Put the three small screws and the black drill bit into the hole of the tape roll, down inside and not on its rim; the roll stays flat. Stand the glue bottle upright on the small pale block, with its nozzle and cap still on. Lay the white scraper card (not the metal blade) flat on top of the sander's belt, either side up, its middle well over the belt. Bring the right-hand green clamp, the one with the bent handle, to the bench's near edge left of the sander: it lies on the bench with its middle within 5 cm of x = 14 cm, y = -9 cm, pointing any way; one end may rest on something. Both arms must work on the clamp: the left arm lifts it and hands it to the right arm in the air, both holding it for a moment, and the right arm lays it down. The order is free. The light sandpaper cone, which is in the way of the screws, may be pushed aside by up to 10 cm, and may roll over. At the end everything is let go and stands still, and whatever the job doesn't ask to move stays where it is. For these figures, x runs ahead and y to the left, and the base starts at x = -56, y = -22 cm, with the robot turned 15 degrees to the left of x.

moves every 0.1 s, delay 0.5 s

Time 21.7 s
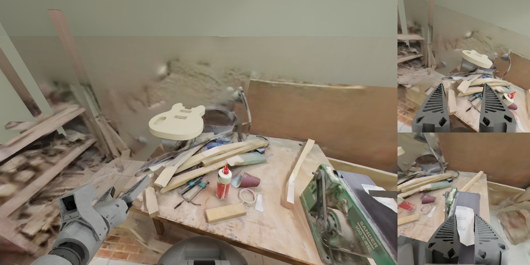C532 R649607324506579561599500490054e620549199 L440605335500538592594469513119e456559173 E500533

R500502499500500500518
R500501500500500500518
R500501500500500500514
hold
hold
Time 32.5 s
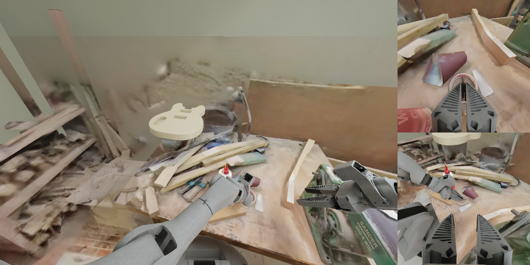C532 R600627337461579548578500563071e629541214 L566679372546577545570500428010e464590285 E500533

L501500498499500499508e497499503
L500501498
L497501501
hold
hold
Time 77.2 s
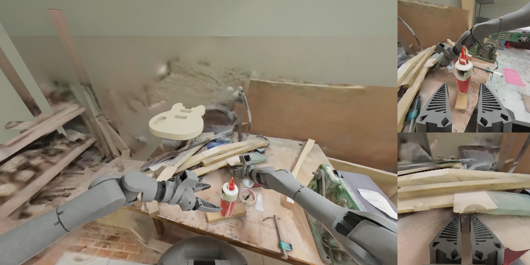C533 R556678419479565573596500527027e583593278 L517640343578557527533500405099e390570263 E500533

R499500501
R496500502
R494500503
R494501504
R494502504
R495501504
R496500504
R497500503
R497500502
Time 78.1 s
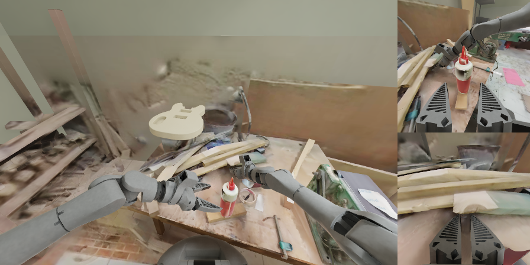C533 R555680419480566573596501527027e582593279 L517640343578557527533500405099e390570263 E500533

R497500501
R497500501
R497500501500498499482
R497500501500498499482
R498500500500499500492
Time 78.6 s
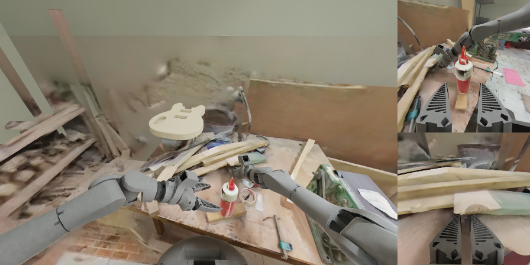C533 R554680420480565573597500526027e580593280 L517640343578557527533500405099e390570263 E500533

hold
hold
hold
hold
hold
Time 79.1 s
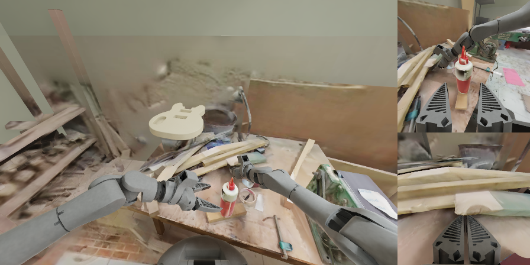C533 R553680421479566573596500527008e580593280 L517640343578557527533500405099e390570263 E500533

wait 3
R501499500500500500505
R501498500500500500505
R501498500500498500518
R502498500500497500516
R504498502500496499509
R503498503500495500500
R503498504500496500500
R503498504500497500500
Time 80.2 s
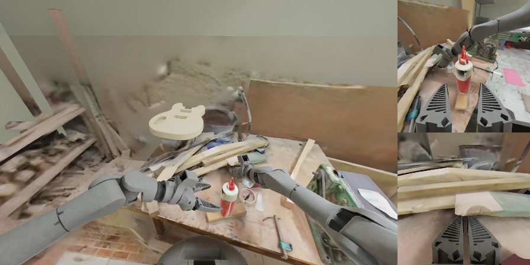C533 R553680420478565572596500529023e581592281 L517640343578557527533500405099e390570263 E500533

R501498503
R501498502
hold
R499500500
R499502501
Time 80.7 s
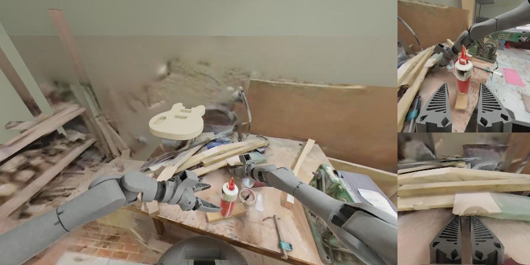C533 R554680421473566570593501536027e582591282 L517640343578557527533500405099e390570263 E500533

R499503502
R499503501
R498501501
hold
hold
hold
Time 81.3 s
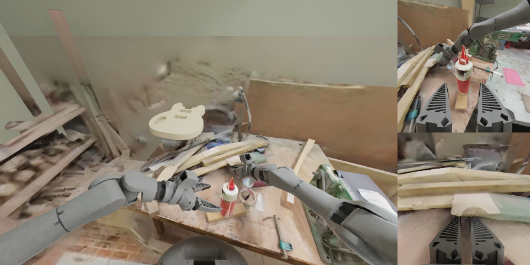C533 R555680422473566570593500536027e582590283 L517640343578557527533500405099e390570263 E500533

hold
R499501500500497500500
R499501500500494500500
R501501500500493499500
R503501500500493499500
R503500500500496500500
R504500500
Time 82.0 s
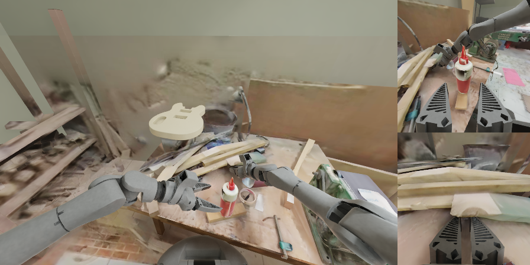C533 R554680422471565570592500539027e582590285 L517640343578557527533500405099e390570263 E500533

R503501500499500500482
R502501500499500500482
R501501500500501500492
R500501500500501500492
R500501499500500500492
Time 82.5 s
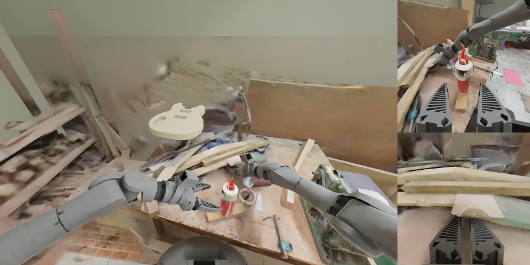C533 R554680422465565567589500546027e582588287 L517640343578557527533500405099e390570263 E500533

hold
hold
hold
hold
R502499498
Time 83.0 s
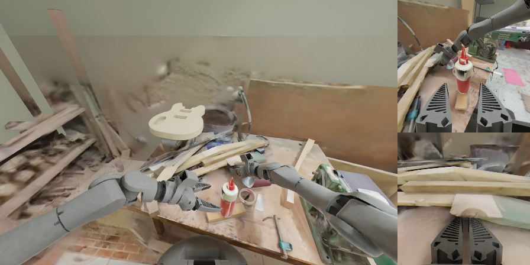C533 R554680422466565567589500545018e583588286 L517640343578557527533500405099e390570263 E500533

R503497495
R504493484499501500490
R504490474
R505490458499503499490
R505490448499504499490
R504494438498503499490
R506497436498503499490
R510501435497504499490
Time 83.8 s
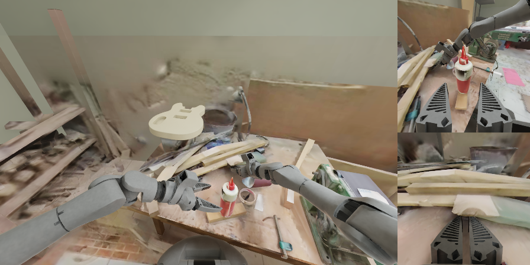C533 R555676418466565568589500545018e589589279 L517640343578557527533500405099e390570263 E500533

R513505435497504499490e519494443
R513510444498503499490e512494451
R510517450497503500490
R506516471
R502515486
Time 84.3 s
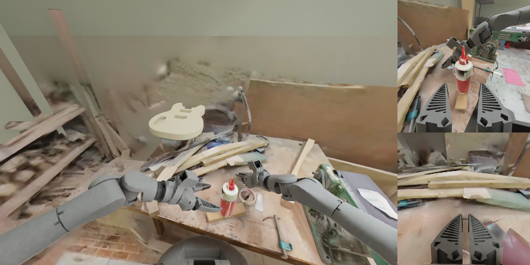C533 R559669393472565570593500537018e603590256 L517640343578557527533500405099e390570263 E500533

R500511496
R498509499
R498504501
R498499503
R498497503501500500514
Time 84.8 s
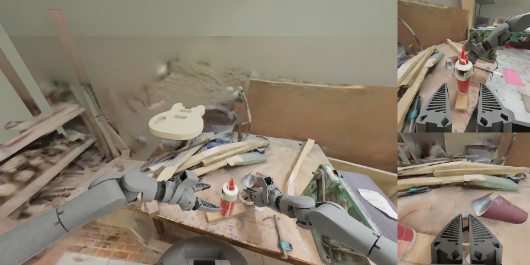C533 R564674376476567570595500533018e607587240 L517640343578557527533500405099e390570263 E500533

R498498502501500500508
R498498502501500500506
R498499501
R498499501
hold
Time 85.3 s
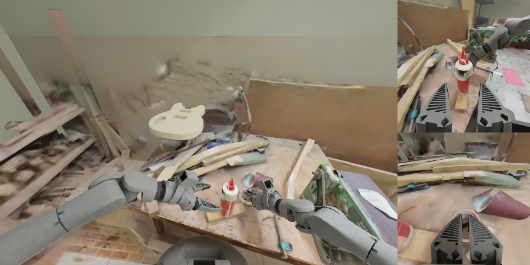C533 R564677375476568569595500533020e606588240 L517640343578557527533500405099e390570263 E500533

hold
hold
hold
hold
R500496500
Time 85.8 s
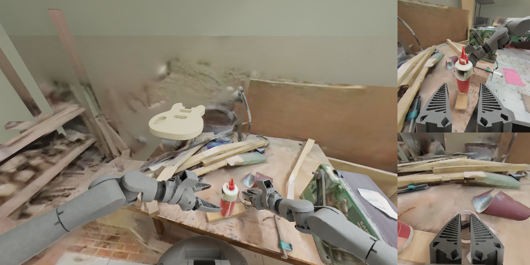C533 R564677375476567570595500533026e606588240 L517640343578557527533500405099e390570263 E500533

R500493500
R499489505500501500494
R498489508500501500494
R493488520501501500493
R490489529
R487494536501502501495
R488496542502502501500
R489501544503502501500
R491502544503502501500
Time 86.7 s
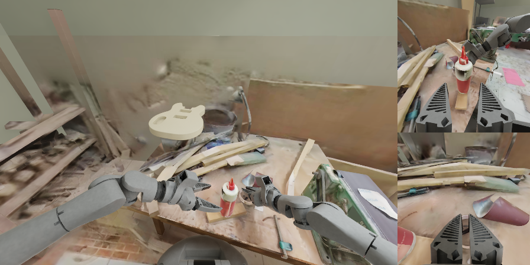C533 R562671379476566571595499532018e605589243 L517640343578557527533500405099e390570263 E500533

R494504540503502502500
R496504536502502502500
R498504525
R499502517
R500501508
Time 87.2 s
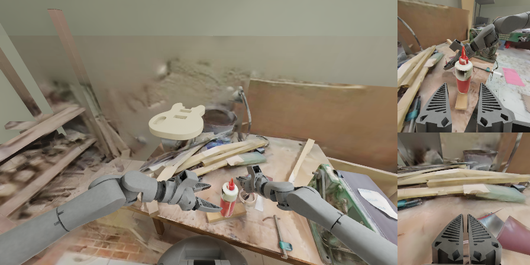C533 R556672398478564574596499529013e597594255 L517640343578557527533500405099e390570263 E500533

R500500503e495502500
Re496502498
R500504497
R500505496
R501504497
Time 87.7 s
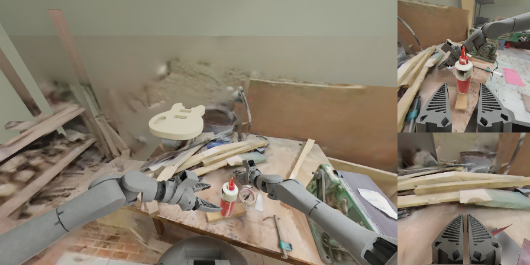C533 R556674409479562575596500527013e590595265 L517640343578557527533500405099e390570263 E500533

R501503497
R501502498
hold
hold
hold
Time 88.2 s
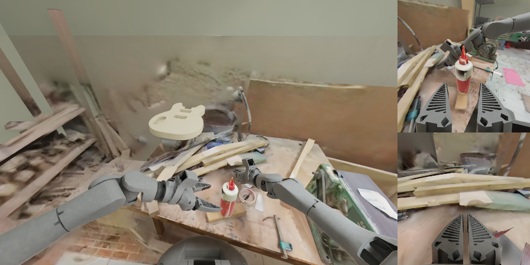C533 R555674409478562575596500528013e589596265 L517640343578557527533500405099e390570263 E500533

R499500503
R498500506501500500500
R496500514
R493499519
R492498524
R492498525
R493499522
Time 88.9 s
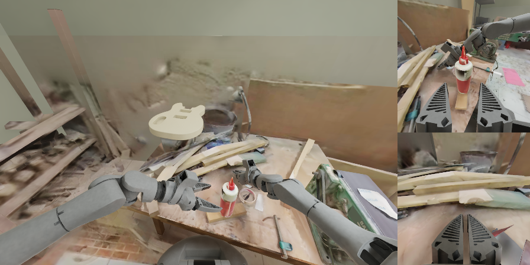C533 R556675409479562575596500527013e587596266 L517640343578557527533500405099e390570263 E500533

R494499519
R494501515
R495501513
R495502511
R496501510
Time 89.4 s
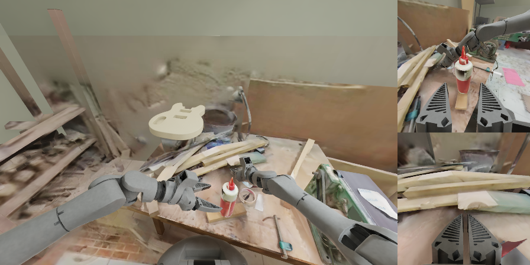C533 R553678418479562575596500527013e582595274 L517640343578557527533500405099e390570263 E500533

R496500508
R497500507
R497500505
R498500503
R500500500 B500500500
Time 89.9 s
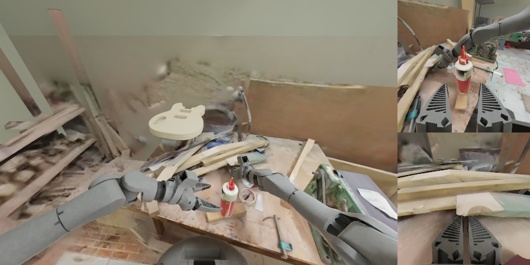C533 R552680422479562575596500527013e578594279 L517640343578557527533500405099e390570263 E500533

R500500500
R502497497
R502497498
R501498500e502500499
hold
